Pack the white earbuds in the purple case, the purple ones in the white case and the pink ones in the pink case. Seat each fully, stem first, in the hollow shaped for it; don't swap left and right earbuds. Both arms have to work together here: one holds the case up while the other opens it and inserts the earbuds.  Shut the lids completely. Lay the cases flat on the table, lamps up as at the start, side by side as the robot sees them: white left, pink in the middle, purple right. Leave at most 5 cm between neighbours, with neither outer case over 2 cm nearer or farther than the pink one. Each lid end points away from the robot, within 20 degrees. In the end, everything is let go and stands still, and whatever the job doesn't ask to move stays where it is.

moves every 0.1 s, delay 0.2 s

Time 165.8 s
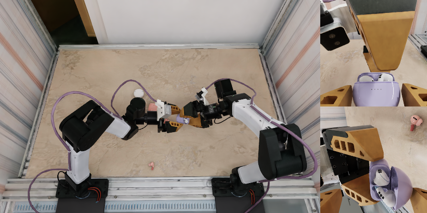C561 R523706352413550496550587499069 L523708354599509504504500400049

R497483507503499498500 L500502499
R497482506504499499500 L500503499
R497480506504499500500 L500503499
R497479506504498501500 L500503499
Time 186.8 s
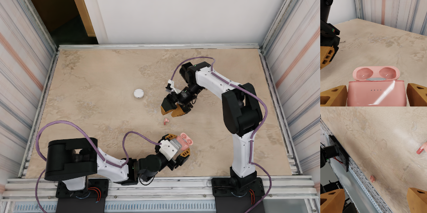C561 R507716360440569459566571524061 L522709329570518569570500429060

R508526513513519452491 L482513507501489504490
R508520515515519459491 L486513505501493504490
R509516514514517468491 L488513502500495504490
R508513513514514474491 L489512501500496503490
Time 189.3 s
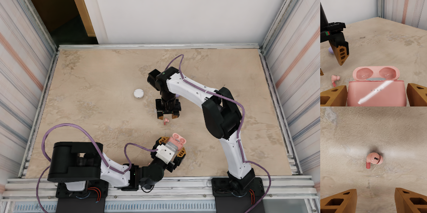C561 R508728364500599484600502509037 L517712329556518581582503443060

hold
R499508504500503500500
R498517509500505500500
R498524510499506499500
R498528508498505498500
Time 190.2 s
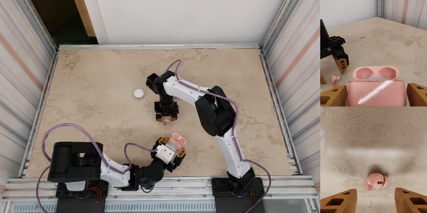C561 R507737365502598482600499506037 L517712329556518581582503443060

R502506503
R502505503
R501502503
R501500504
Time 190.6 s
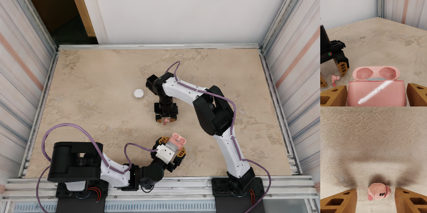C561 R506740365502598481600499505037 L517712329556518581582503443060

R501499504
R501499504
R501499503
R499498503
R498498502
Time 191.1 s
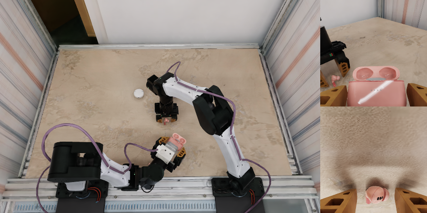C561 R507741366502598481600499505037 L517712329556518581582503443060

R498498501
hold
hold
hold
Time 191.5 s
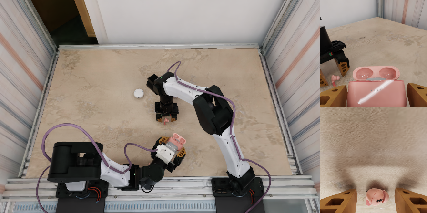C561 R507741366502598481600499504037 L517712329556518581582503443060

hold
R501499500
R501499501
R501499501500500500495
R501499500500500500495
R502500499500500500491
R502500499500500499491
R502500499500500500491
R502500499500500500491
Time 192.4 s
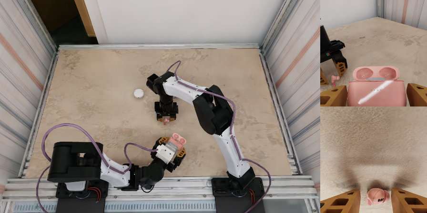C561 R506740367501598481600499504027 L517712329556518581582503442060

R502500499500500500491
R502500499500500500491
R501500499500499500495
R501500499500499500495
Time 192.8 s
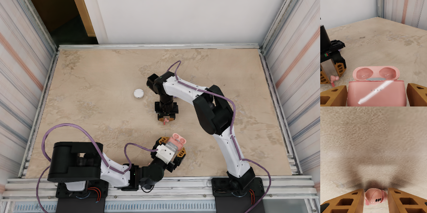C561 R507740367501598481600499504022 L517712329556518581582503442060

R501500499500499500495
R501500499500500500506
hold
hold
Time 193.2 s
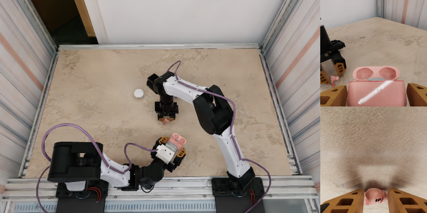C561 R507740367501598481600499504022 L517712329556518581582503442060

hold
hold
hold
R500481500503500502500
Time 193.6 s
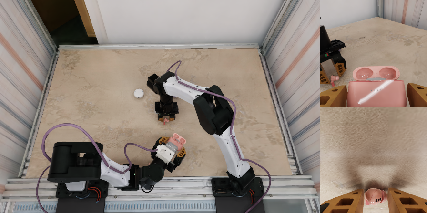C561 R507740367501598482600499504022 L517712329556518581582503442060

R498461502506500505500
R495443505509500508500
R491428510512501510500
R493436508509501508500
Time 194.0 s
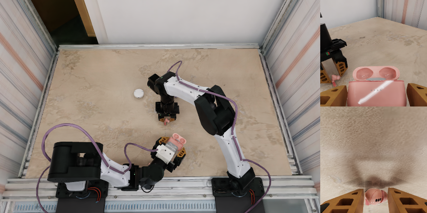C561 R507737366500599483600500504022 L517712329556518581582503442060

R495448506506501505500
R501480499500500500500
R506504493495500496500
R504506495496500496500
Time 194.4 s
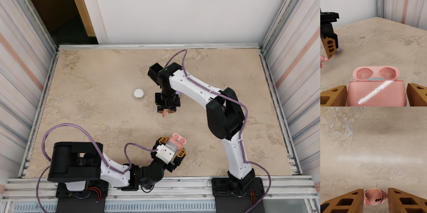C561 R506722368494599491600507504022 L517712329556518581582503442060

R503506497497501497500
R501505498497501498500
R501505499497500498500
R501505499498500498500
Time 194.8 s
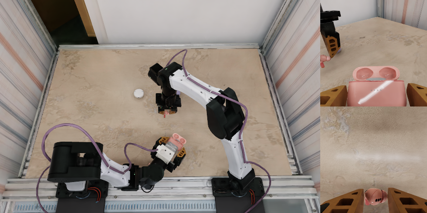C561 R507722367495599489600505504022 L517712329556518581582503442060

R501505500
R499504500
hold
R498499501
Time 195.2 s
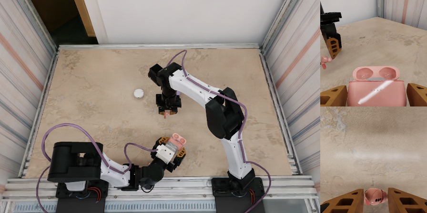C561 R507723366497599487600504504022 L517712329556518581582503442060

R498497502
R497496502
R497497502
R498498501
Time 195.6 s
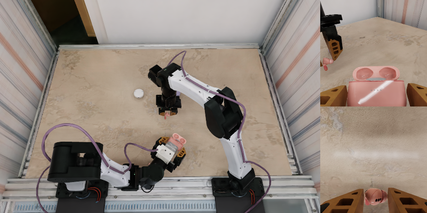C561 R507724366497599486600503504022 L517712329556518581582503442060

hold
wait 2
R503483496504503500500 L511492509504495496490
R507465493508506499500 L523483518508489493490
R517449486513511495500 L528481528511482490490
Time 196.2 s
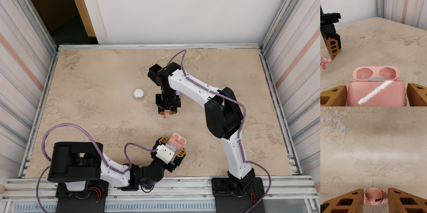C561 R507724367497599487600504503022 L517712329556518581582503442060

R526435479517514492500 L527475535514476487490
R535430471520518490500 L512479534512475487490
R542434467521521488500 L502484530509477489490
R546451466520522488500 L491487520506484493490
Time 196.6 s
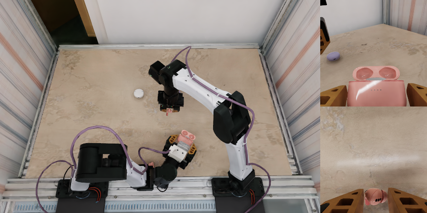C561 R510711364499600498600501493022 L527713335547508588588505453060

R546465467520522488500 L487491513504489496490
R532493473514516490500 L488492509502492498490
R518513482509510492500 L491495508501494499490
R508522491505506495500 L493497507501495499490
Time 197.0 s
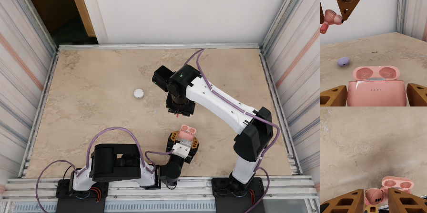C561 R521696353509599514596495474022 L527712339536501593593504464060

R502520498505503498500 L494497507501496499490
R497513504506501500500 L494497507501496499490
R496511505505500499500 L494498507501496500490
R497507505505500499500 L495499506501497500490
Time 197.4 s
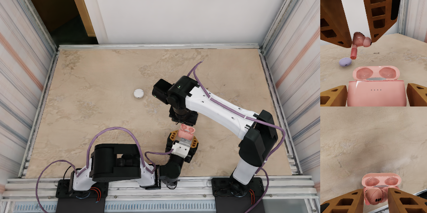C561 R525702348518597513594487468022 L526712339535500594594503465060

R498506504504499499500 L497500504
R499506504504499499500 L498500502
R499505504504499499500
R500505503504499498500
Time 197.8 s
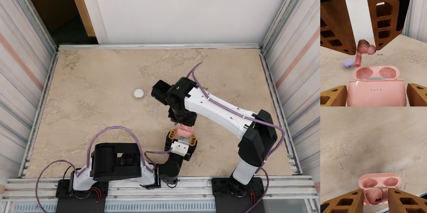C561 R524703348518597514593488467022 L525711341532500595595503468060

R500505503504499498500
R500504503503499499500
R499501503
R499500502
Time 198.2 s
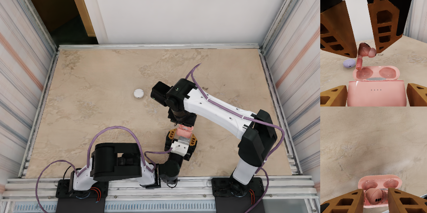C561 R524704349519597516593487467022 L525711341532499595595503468060

hold
hold
hold
hold
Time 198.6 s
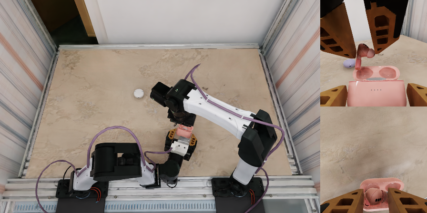C561 R524705349519597518594488467022 L525711341532499595595503468060

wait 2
R500504498500500499500
R499510496501500499500
R498511495
R497509496
R497502499
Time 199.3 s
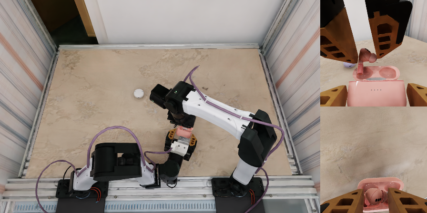C561 R524707348520596518594486468022 L525711341532499595595503468060

R498499501
R499498502
R499497502
R500497501
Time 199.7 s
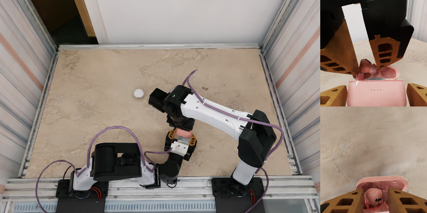C561 R523709347521596518594486467022 L525711341532499595595503468060

R500498501
R500498501
R500498501
R500498500
R500498500
R500498500
R500498500
R500498500
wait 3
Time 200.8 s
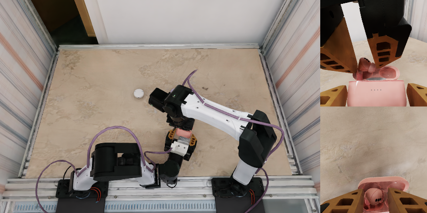C561 R523708347520596519593487467022 L525711341532499595595503468060

hold
R499500499
R498501497
R497502496
R497503495
R497503495
R497504495
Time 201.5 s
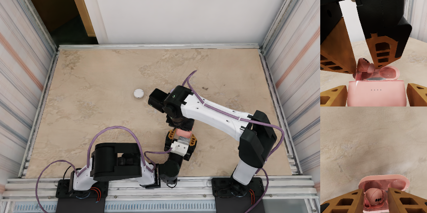C561 R522708347520596519594487467022 L525711341532499595595503468060

R498504496
R499504497
R499504497
R499503497
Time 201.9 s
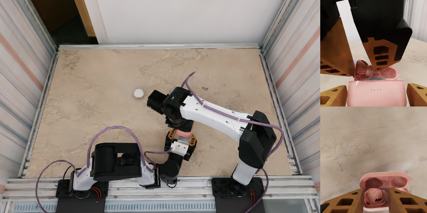C561 R522708346520596520593487467022 L525711341532499595595503468060

R499503497
R499503497
R499503497
R499502498
R499501499
hold
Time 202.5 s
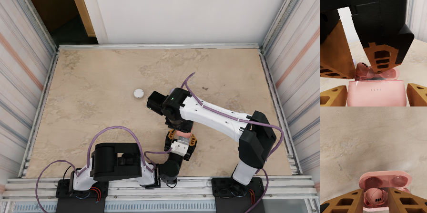C561 R522709346520596520593487467022 L525711341532499595595503468060

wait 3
R499501499499500500514
R500501500500500500508
hold
hold
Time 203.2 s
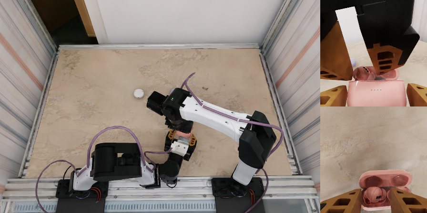C561 R522709345520596519594487467030 L525711341532499595595503468060

hold
hold
hold
R501499501
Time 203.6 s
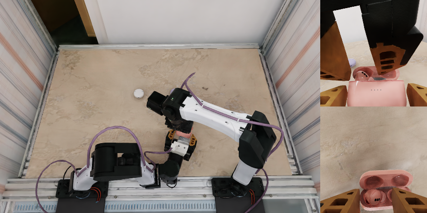C561 R522709345520596519594487467031 L525711341532499595595503468060

R501499502
R501498502
R501498502
R501498502
R501498502
R501498502
R501498502
R501498501
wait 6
R499481506504498504500
R498465511508498509500
R517463512508497508504
R538469511506497505500
R563481507502498500500 L492486502500501501490
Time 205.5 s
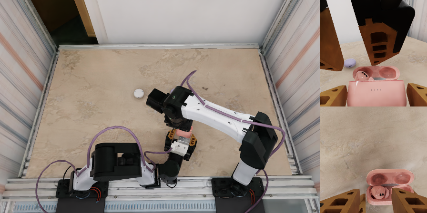C561 R520704347514596523594494468031 L525711341532499595595503468060

R578492501499497496500 L483471503501503502490
R554515482493493501500 L464463505501506507490
R522531465488489508500 L452462505501509511490
R479547452482486512500 L442473506501512517490
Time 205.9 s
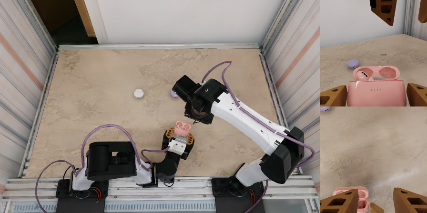C561 R539695351511595528593500464034 L521707342532500595595505468060

R452553451479488514500 L439483506500515521490
R437550448479490516500 L439488506499517522490
R437549443478494516500 L440490505498519522490
R430539446480498515500 L442499501496521521490
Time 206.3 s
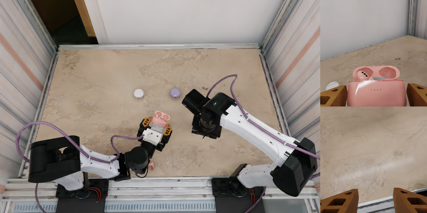C561 R539707336503599512597500476034 L498694346538503593592514462060

R422530450481500514500 L443512496494522523490
R413524465485502511500 L445523492493525523490
R409518478490504509500 L448527490492528523490
R414514489494505509500 L456525484491530517490
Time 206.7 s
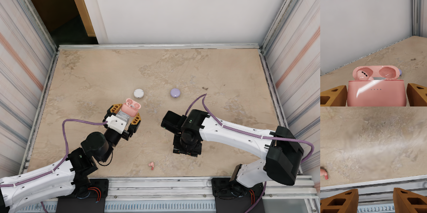C561 R521719319495600493599503485034 L470681351544502590588521457060

R426514491496505508500 L465518477491534510490
R448513491497504505500 L473494468499534500490
R461513491497503504500 L477470463508532494490
R480514491496503501500 L489461461513530493490
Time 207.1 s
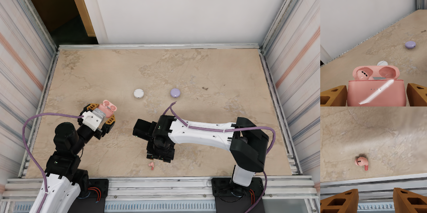C561 R497723316490599488598508483034 L448691353547520586582528450060

R493515491496502499500 L500463462514528494490
R497513492496502499500 L515478469510526495490
R497511492496501500500 L524493478505523495490
R497511492497501500500 L519498486502517496490
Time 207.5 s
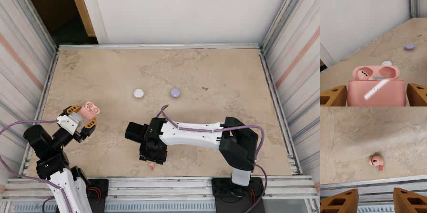C561 R492725315490599488598508481034 L436684347555511583578528444060

R497511492497500500500 L511501492500510497490
R497511493497500500500 L508502495500507498490
R497511493497500500500 L506503496499506498490
R499511493497500500500 L505503497499505498490
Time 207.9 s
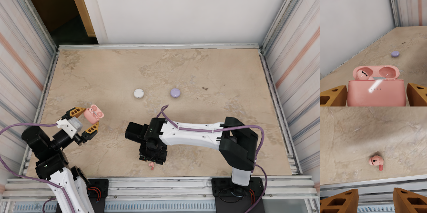C561 R491725315490599488598508480034 L440683344566507575571528435060

R500509494 L505503497499505498490
R501505497 L504503498499504498490
L502502499
L502501499
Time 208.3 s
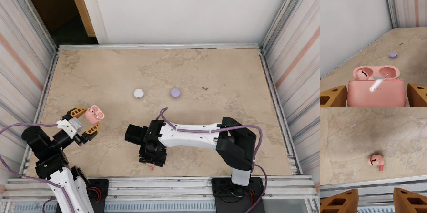C561 R491728313490598486598507480034 L441683343568506573570527433060

hold
hold
hold
hold
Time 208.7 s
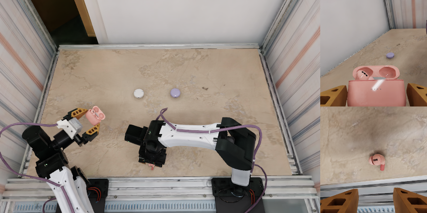C561 R491728313489598485598508480034 L442684343569506572569525432060

hold
R500509504499503497500
R500518508498507495500
R500524508498507494500
R498524508499506495500
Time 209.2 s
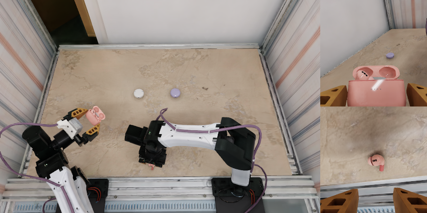C561 R491729313491598485598506480034 L442683343569506572568526432060

R497518508500505498500
R497515508500503498500
R498511507
R499510507
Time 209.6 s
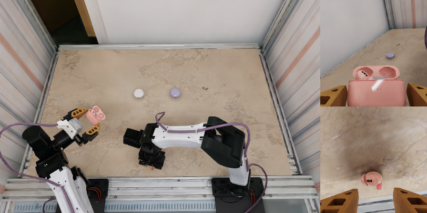C561 R491737313496598483597499476034 L442683343569506572568526432060

R499505507
R499502507
R501502506
R501502506
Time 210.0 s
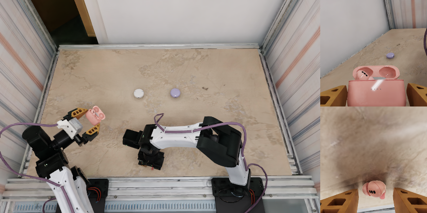C561 R491740313497598483597499476034 L442683343569506572568526432060

R501501506
R502502506
R502501505
R501500503
hold
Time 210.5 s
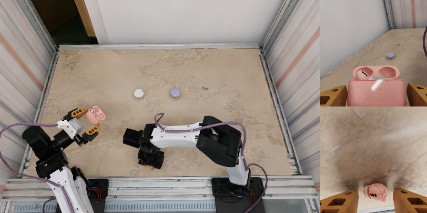C561 R491740314497598483597499475034 L442683343569506572568527432060

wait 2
R500500502
R501500504
R501500504500500500495
R500499503500500500495
R499499501500500500491
R499499500500499500491
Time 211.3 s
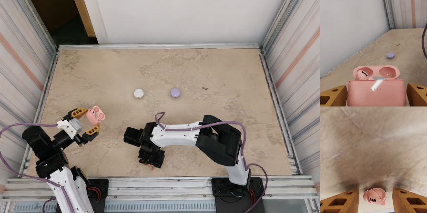C561 R491740315497598483596498474031 L442683343569506572568527432060

R499498500500499500491
R499498500500499500491
R499498500500499500491
R499498500500499500495
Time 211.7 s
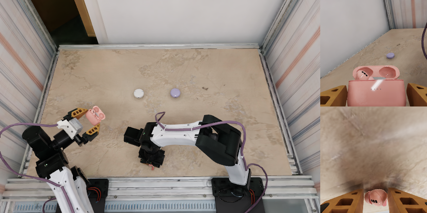C561 R491741315497598483596498473022 L442683343569506572568527432060

R499498500500499500495
R499498500500499500495
R500498500500500500506
hold
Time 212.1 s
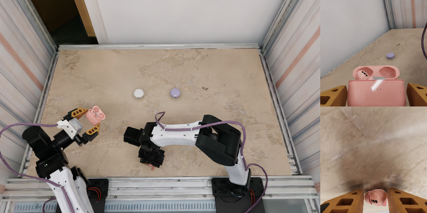C561 R491740316497598483596499473022 L442683343569506572568527432060

hold
hold
hold
hold
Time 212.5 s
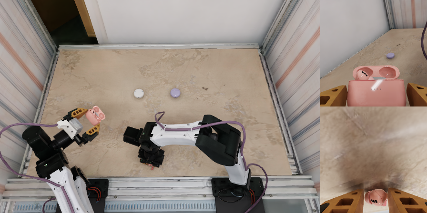C561 R491740316497598483596498473022 L442683343569506572568527432060

hold
R498482500501500504500
R496465501503500508500
R490442510507502513500
R482422519511503518500
R481416535516507516500 L502504510500499503490
